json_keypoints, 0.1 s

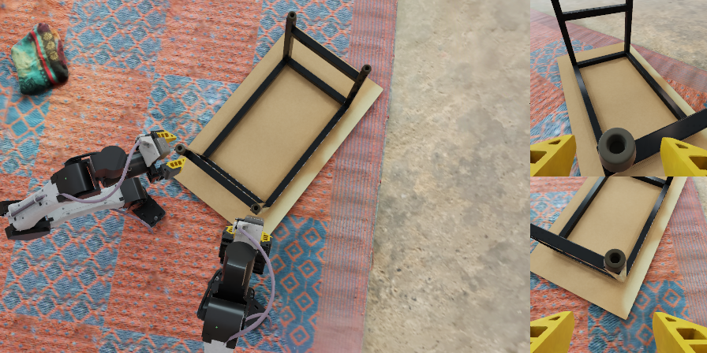R 159 -128 341, 60 35 -72, 51 -86 0, 55. L 186 149 301, 87 -31 -38, -34 -94 0, 56. Camera 147 -187 1366, 13 12 -98, 69 -73 0
{"right": {"points": [87.5, -170.1, 427.9, 140.3, -95.9, 341.3, 178.1, -160.4, 341.3]}, "left": {"points": [81.5, 187.0, 346.1, 173.2, 113.8, 300.7, 198.9, 184.9, 300.9]}}

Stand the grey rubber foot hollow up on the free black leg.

{"right": {"points": [87.7, -170.0, 428.0, 140.1, -95.2, 341.3, 178.7, -160.9, 341.4]}, "left": {"points": [80.4, 188.1, 360.5, 170.4, 114.1, 312.7, 196.9, 185.8, 312.9]}}
